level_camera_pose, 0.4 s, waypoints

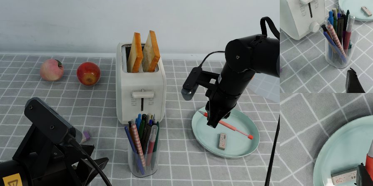R 198 437 400, 0 98 19, 49 -17 86, 10. L -66 334 209, 54 57 62, 75 0 -66, 27. Camera 525, 2 67 74, 100 -3 0
R549609350500598519549483586010 L483583302554557562575500434027

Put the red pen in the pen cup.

R534585337476579556562468572006
